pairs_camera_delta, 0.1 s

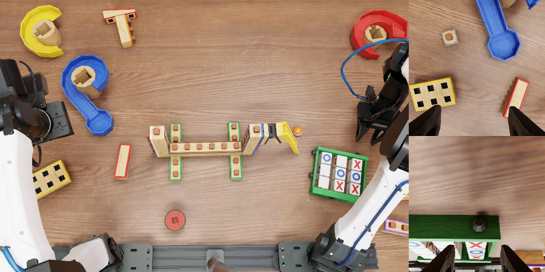R 420 8 897, -13 74 66, 98 21 -4, 36. L -317 -21 725, -10 0 99, 95 -30 10, 53. Camera 910, 2 -31 -95

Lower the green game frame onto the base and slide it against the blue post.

R: position x=-1 y=+14 z=+11 rotation rx=+0.0 ry=-0.1 rz=+0.1 grip=-1 | L: grip=+1
